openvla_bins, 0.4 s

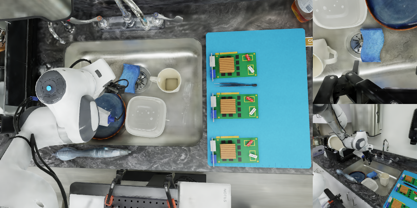R -167 -65 837, 15 -9 98, -97 -20 13, 88. Camera 865, -13 -8 -99

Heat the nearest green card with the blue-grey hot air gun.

117 167 118 131 126 179 255
